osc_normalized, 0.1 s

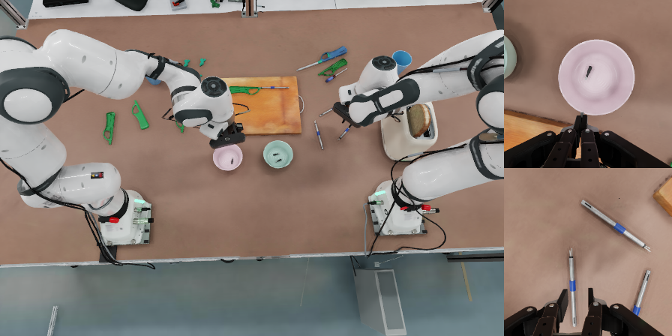R 316 -381 60, -3 1 -100, 71 71 -1, 30. L 247 113 94, 1 -2 -100, -21 98 -2, 5. Camera -230 25 1098, 33 0 -94, -4 -100 -1

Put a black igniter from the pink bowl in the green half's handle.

[0.003, 0.001, -0.007, 0.004, -0.005, 0.001, 0.32, 0.185, -0.045, 0.008, -0.008, 0.000, 0.235, 1.00]
